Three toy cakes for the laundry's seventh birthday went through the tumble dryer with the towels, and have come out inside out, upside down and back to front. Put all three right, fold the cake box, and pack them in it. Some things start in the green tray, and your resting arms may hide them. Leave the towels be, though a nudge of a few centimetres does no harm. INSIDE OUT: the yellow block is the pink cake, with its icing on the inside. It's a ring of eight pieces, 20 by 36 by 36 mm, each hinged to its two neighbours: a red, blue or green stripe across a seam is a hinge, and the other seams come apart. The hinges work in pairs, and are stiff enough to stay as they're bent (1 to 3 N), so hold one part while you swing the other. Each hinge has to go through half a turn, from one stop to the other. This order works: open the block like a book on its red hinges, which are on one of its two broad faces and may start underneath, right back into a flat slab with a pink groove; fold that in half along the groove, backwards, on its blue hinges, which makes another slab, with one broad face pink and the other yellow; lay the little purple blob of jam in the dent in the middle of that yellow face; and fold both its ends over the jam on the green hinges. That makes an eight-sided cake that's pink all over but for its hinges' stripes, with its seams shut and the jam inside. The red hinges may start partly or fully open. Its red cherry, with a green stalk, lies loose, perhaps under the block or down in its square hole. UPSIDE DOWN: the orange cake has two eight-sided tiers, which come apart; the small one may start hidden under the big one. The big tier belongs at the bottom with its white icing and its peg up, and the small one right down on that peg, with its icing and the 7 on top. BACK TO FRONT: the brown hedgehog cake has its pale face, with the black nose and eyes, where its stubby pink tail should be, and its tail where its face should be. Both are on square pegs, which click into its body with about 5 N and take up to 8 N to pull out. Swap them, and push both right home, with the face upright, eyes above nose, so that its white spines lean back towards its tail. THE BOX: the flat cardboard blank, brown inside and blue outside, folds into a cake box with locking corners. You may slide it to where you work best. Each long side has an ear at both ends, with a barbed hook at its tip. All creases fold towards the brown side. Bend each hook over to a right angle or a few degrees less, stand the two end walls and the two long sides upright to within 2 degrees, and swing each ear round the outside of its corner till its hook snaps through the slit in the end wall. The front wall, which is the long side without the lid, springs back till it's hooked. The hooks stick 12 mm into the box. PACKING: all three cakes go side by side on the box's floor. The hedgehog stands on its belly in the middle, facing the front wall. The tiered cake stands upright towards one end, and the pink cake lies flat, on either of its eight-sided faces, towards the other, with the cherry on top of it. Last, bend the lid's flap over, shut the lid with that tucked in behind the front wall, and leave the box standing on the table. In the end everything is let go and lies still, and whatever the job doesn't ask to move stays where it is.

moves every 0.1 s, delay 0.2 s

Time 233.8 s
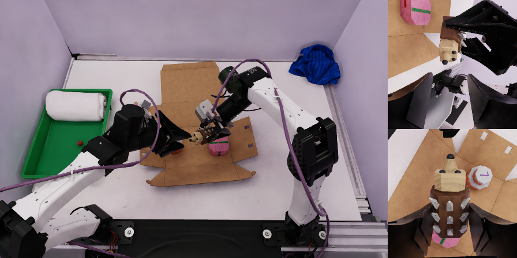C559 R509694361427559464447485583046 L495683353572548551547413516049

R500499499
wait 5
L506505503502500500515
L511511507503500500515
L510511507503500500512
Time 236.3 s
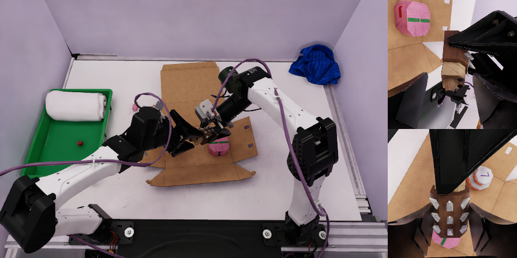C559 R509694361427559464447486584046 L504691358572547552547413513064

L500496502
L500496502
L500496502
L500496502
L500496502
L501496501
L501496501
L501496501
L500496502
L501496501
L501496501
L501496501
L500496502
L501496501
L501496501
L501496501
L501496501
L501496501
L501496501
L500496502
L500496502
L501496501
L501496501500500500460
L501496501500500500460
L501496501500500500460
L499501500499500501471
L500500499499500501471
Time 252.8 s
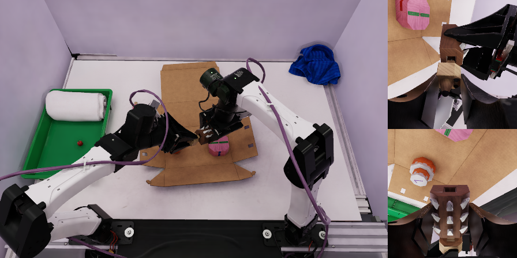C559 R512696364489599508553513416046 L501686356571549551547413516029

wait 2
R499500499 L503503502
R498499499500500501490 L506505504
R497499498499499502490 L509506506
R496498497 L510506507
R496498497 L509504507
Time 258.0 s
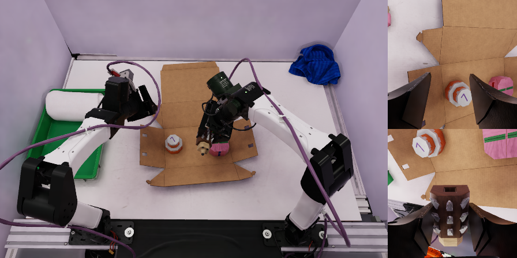C559 R510696362463590523589541483046 L462701395528559576591459497055

R501494510514486505490 L465506537512499520500
R501494510514487505490 L466505537512498519500
R502495509513486505490 L465507537512498519500
R502494509513486505490 L465508537512498520500
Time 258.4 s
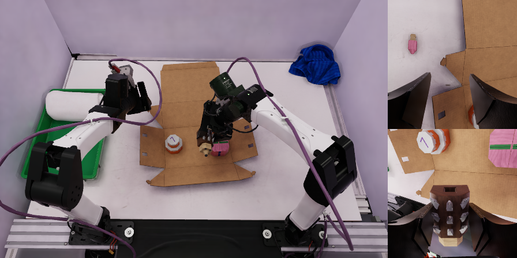C559 R510696362457587524589545498046 L455705405518555581597475495055

R502494510513487505490 L466508536512498519500
R502495509511491504490 L474502526510499515500
R502495509511492504490 L481504517508499510500
R502495509510493504490 L486506510506500507500
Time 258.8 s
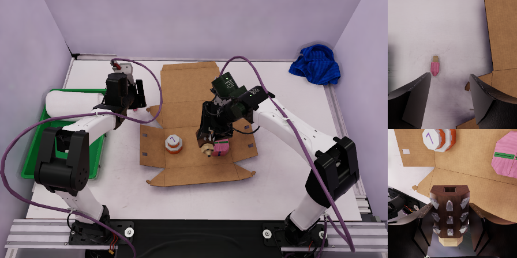C559 R509696362451584524587547513046 L447711416508550586600491496055

R502495509510493504490 L488512507504500505500
R503495509509494504490 L488520503501499505500
R503495509508496504490 L488522498500499504500
R503495509508497504490 L489522495499499504500
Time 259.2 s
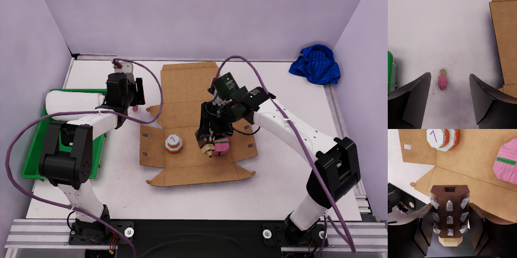C559 R509696362448582523585548522046 L445712421506544590600497495055

R503495509507497503490 L489521493498499504500
R503495508507497503490 L489521494498499503500
R503495509507498503490 L489521493497499503500
R503495509507499503490 L489521492497499503500
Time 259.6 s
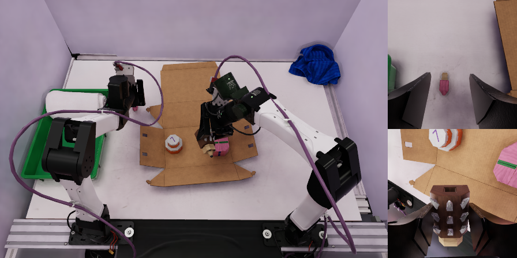C559 R509696362446581523584548526046 L445715423505542591600499495055

R503494509510493504490 L490519491497499503500
R502494509513488506490 L490516490497499503500
R502494508515483507490 L490515490496499503500
R501494508516481507490 L491514490496499502500
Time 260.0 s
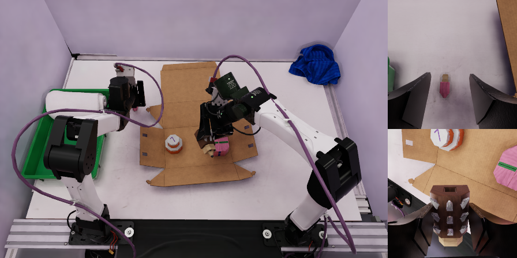C559 R509696362445580522582548531046 L444717423505541591600499495055

R500493508514486506490 L491514489496500502500
R500493508511491505490 L491514489496500502500
R501494508508495504490 L491514489496500502500
R502495508507498504490 L491515489495500502500
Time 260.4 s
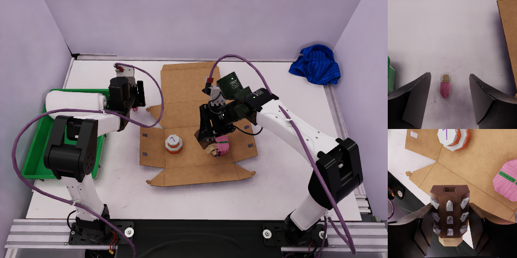C559 R509695362439577519574548547046 L444717423504541591600499496055

R503495508506499503490 L491515489495500502500
R503495509506500503490 L493513490496500502500
R503495509505501503490 L495510492496500502500
R503495508505501503490 L496510492496500501500
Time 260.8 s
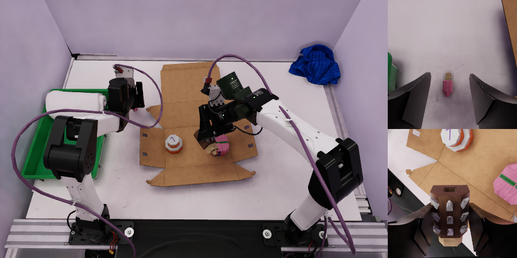C559 R508695362437576519572547551046 L443718423503541591600500496055

R503495508505501503490 L496510492497500501500
R503495508505501503490 L497510492497500501500
R503495508505501503490 L497510492497500501500
R503495508505501503490 L497509493497500501500
R503496507505501503490 L497509493497500501500
R501496506504500502490 L497508493497500501500
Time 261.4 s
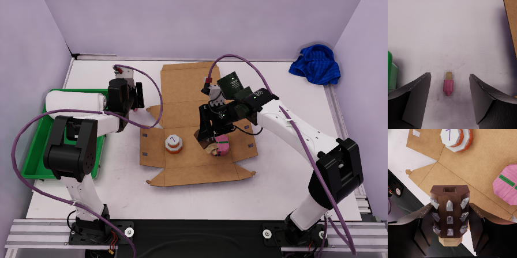C559 R509695363437575519572547551046 L443718423503542591600500496055

R499498503 L497509493497500501500
R498500502 L497509493497500501500
R499500502 L496508493497500501500
L497509493497500501500
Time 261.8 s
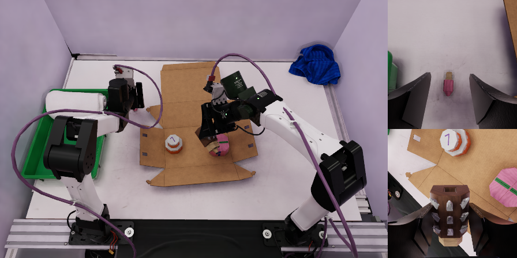C559 R509694364436573522571547552046 L443718423503542591600500496055

L497509493497500501500
L497509493497500501500
L497509493497500501500
L497509493497500501500
L497508494497500501500
L497505495
L498502497
L498502498
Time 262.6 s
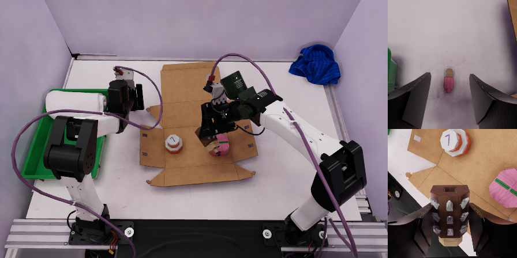C559 R509694364436573522571547553046 L442720421503543590600501496055

L498502498
L498502498
L498502498
L498502498
L498502498
L498502498
L498501498
L499501498
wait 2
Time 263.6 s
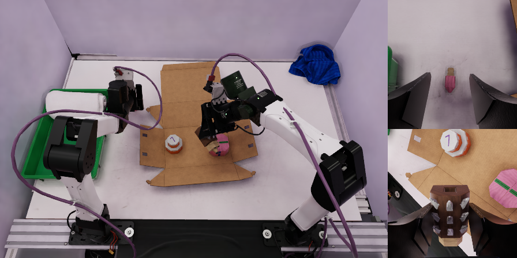C559 R509694364436573522571547553046 L442720421503544590600501496055

hold
hold
hold
hold
hold
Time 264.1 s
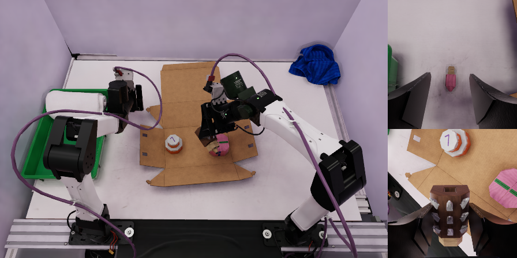C559 R509694364436573522571547552046 L442721421503545589600501496055

L500508500501502500491
L500516500501503500491
L500516501501503500493
L501518504501503500500
L503515505502503499500
L504514505503503499500
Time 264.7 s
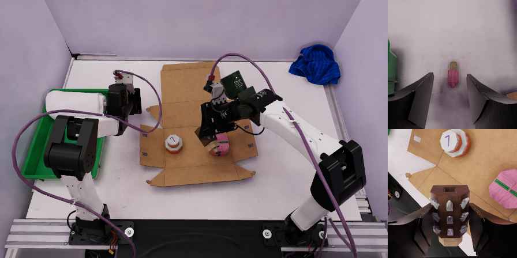C559 R509694364436573522571547553046 L441725419502546589600502496047

L503512505503503499500
L503508505503502499500
L502506506503502499500
L502506505503502499500
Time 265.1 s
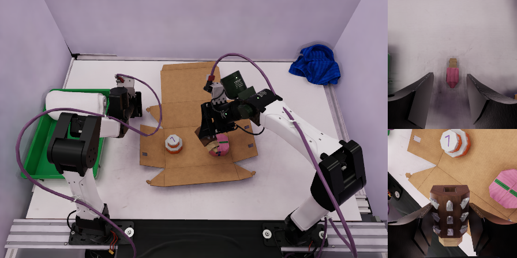C559 R509694364436573522571547553046 L441730419504546589600503495047

L503509505
L502512503
L503509504
L503505503
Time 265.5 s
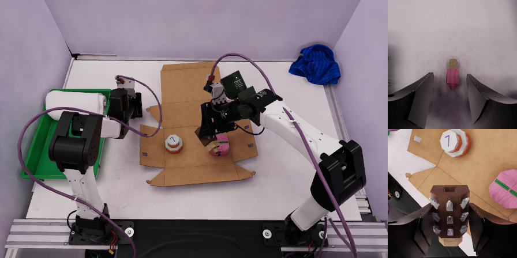C559 R509694364436573522571547553046 L441731420504545589600503494047

L503501504
L503500504
L503501504
L503501503
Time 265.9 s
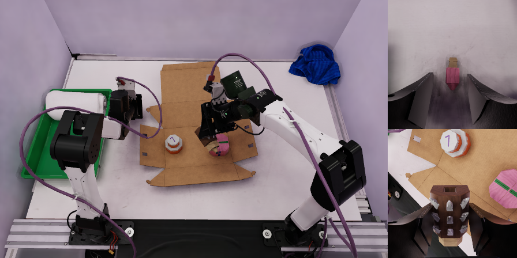C559 R509694364436573522571547553046 L441732420504545589600503494047

L502502503
L502502502
L501502502
L501502502
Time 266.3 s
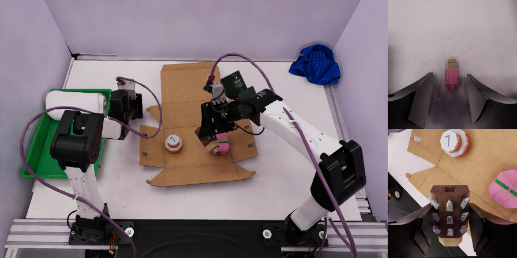C559 R509694364436573522571547553046 L441732420505544589600502494047

L501502502
L501503502
L501503502
L501502502
L501502502
L501502502
L501502502
L501502502
L501502502
L501501501
L501499502
L501499502
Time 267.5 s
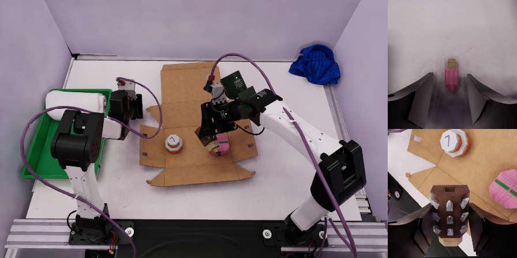C559 R509694364436573522571547553046 L441733420505545589600502493047

L501499501500500499460
L501499501500500499460
L501499501500500499465
L501499501500500500483
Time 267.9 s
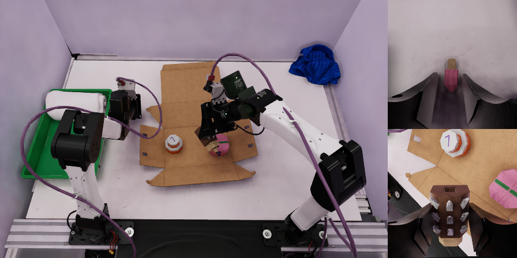C559 R509694364436573522571547553046 L441733420505544589600502493017

L501499501500500500483
L501499501500500500483
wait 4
L501484501
L501469501
L501465502
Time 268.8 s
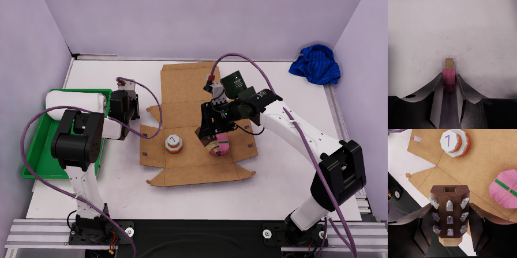C559 R509694364436573522571547553046 L441733420505545589600502493017

L501451502
L501441505504500499490
L501446504504500500490
L506446497505503504490
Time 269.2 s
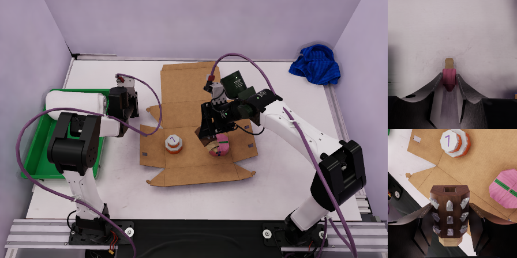C559 R509694364436573522571547553046 L441728419505547588600502493017

L510449488505506509490
L510460487504506509490
L515465482505508514490
L518473476506510517490
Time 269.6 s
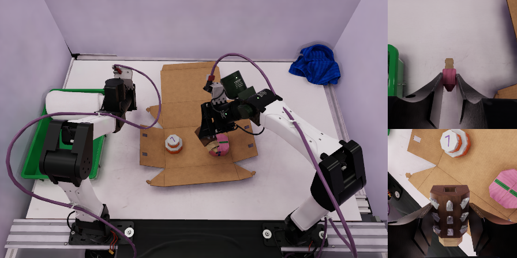C559 R509694364436573522571547553046 L442715419506544589599505491017

L520481468505511522490
L519483464506512524490
L517480466508512525490
L515479467509512525490
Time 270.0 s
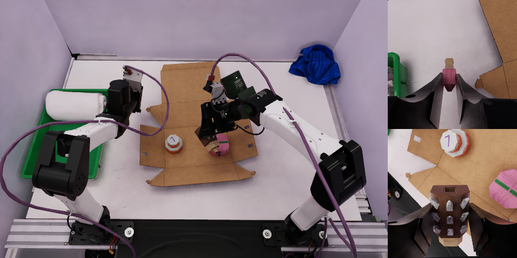C559 R509694364436573522571547553046 L449709412511541590596520479017

L515478468510511525490
L516477469510511525490
R500500499502496501490 L516477470511511525490
R499500499504492502490 L514478470510511525490
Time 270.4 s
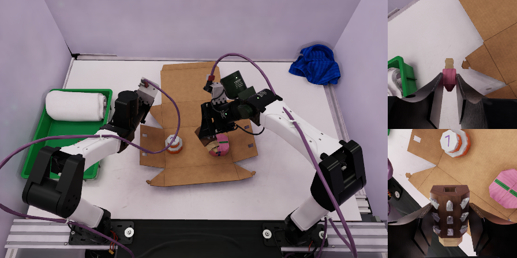C559 R509694364436573522571547553046 L456704400517538591583544466017

R499500498507488502490 L513480469510510525490
R499500498508485503490 L513481469509510525490
R499501497508484503490 L513483467509510525490
R499502497508483503490 L512486467508510526490
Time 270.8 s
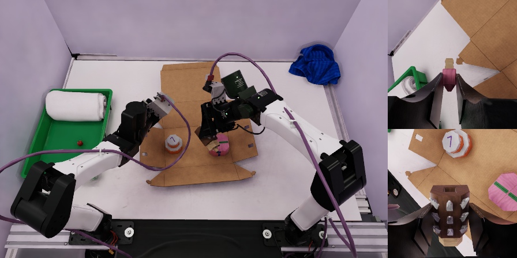C559 R509693365433571521567546558046 L463699393522534591568562460017

R499503496508483503490 L511488467507510526490
R498503495508482503490 L510488467507510526490
R498504495508482503490 L510489467507509526490
R499505496508482502490 L510490466507509526490
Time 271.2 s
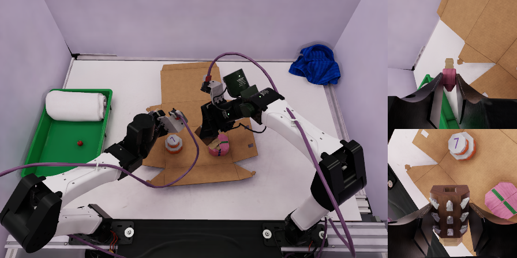C559 R509692364428567516555541572046 L471694382530531590543580458017

R499505496508482503490 L510491467507509527490
R499504495508482503490 L509492468507509527490
R499502495508482503490 L508492468507509527490
R499501494508482503490 L508491468508509527490
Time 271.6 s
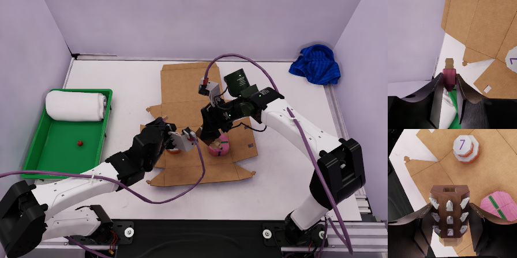C559 R509693364424565511542536583046 L478689372536531588518590461017

R499501493507482503490 L509489469508509526490
R500502492506482502490 L509487470508508526490
R500503491506482502490 L509484471509508525490
R500503491505482502490 L511479471510508524490
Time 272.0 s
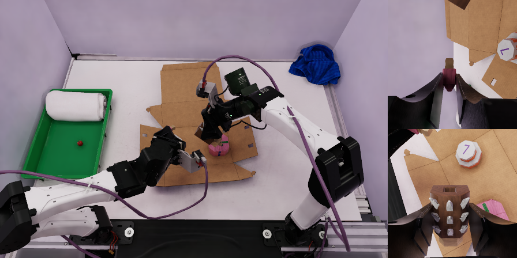C559 R508692365421561505528528592046 L484689361541535584490594466017

R501503490505482502490 L512476473510508523490
R502503490505483502490 L512476475510508522490
R502503489502487501490 L506481484508504517490
R502503489501489501490 L506492495506501513490
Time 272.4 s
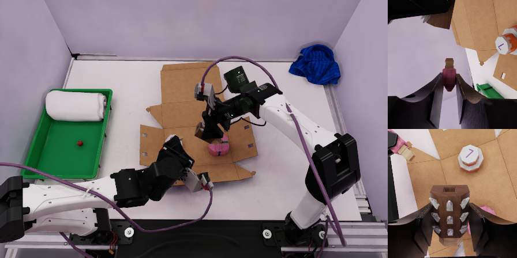C559 R508692365420560499515521597046 L490685352545537581468592476017

R502503489500491501490 L507500503504499510490
R502503490499492501490 L510501507504499508490
R502504490498493500490 L511497507504499504490
R502504490497494500490 L510492507504499501490
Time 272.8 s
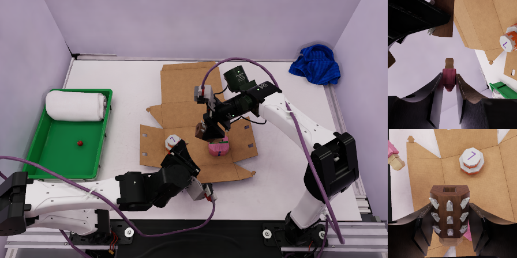C559 R508692365419559496506515599046 L494685349545540580455587482017

R502504490497494500490 L510489507504498498490
R502503490497495500490 L509488507503498498490
R502503490497495500490 L509489507503498498490
R502502490498492501490 L506488506503498497490
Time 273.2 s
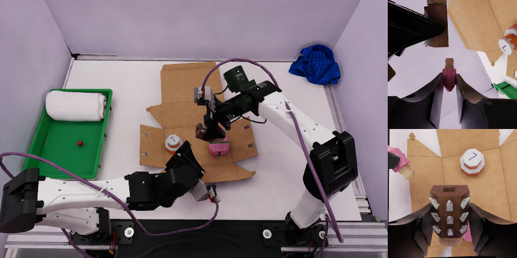C559 R508692364419559493501513599046 L497688350543542580449585484017

R502503490500488501490 L504488505503498497490
R502503489502485502490 L502488504502498497490
R503504488502484502490 L501489503502498497490
R503504486502483502490 L501489503502498497490
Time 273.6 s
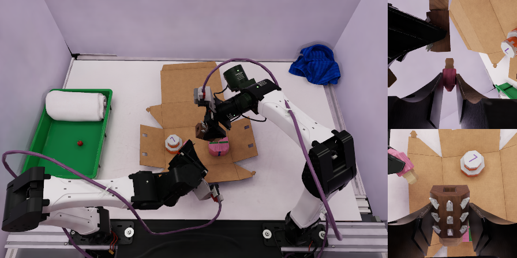C559 R508692365419558491495509599046 L498688351543541580449584484017

R503503486503483502490 L500489503502498497490
R503503486503482502490 L500489503502498497490
R503503484503482502490 L500490503502498497490
R504503485502482502490 L500490503502498497490
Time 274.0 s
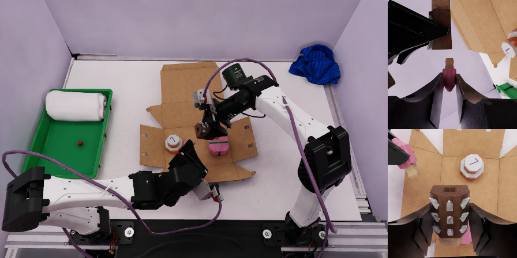C559 R508692365420558484481500598046 L498687351544541580449585485017

R504503484502482502490 L500490503502498497490
R504503484501482502490 L500490503502498497490
R504503483501482502490 L500490503501498497490
R505502482501483502490 L500491503501498497490
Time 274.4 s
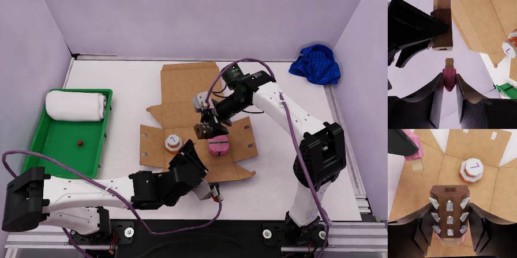C559 R508692365422559477466491593046 L499687351544541580449585485017

R505502482501483502490 L500491503501498498490
R505502482498487501490 L500492502501498498490
R504501483496491500490 L500492502
R504502483493495500490 L499493502
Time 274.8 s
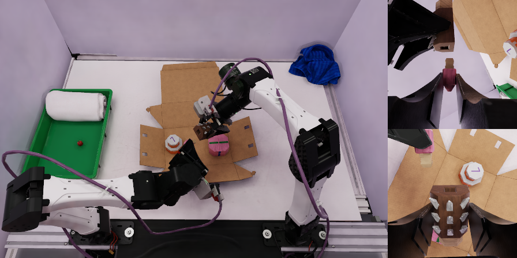C559 R508692365425560470452482586046 L499687351544540580450585485017

R504502483492497499490 L499493502
R503501485492498499490 L499493502
R503501485492499499490 L499493502
R503501486492499499490 L499493502
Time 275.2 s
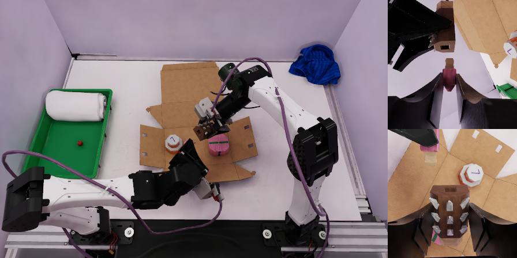C559 R508693364426560468448480583046 L499687351544540580450585485017

R503502486492499499490 L499493502
R503502486492499499490 L499494502
R503502486491499499490 L498496502
R503502486491499499490 L498498501
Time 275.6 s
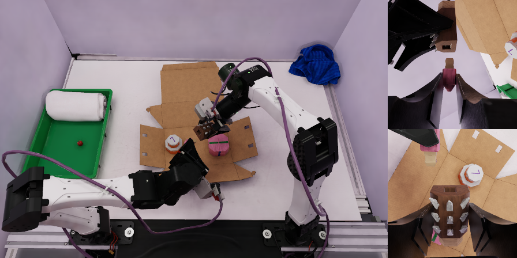C559 R508692364427560468448479583046 L499686351544539581451586485017

R503502486491499499490 L498499501
R503502486491500499490 L498499500
R503501486492500499490 L498499500
R503501486492500499490 L498500500
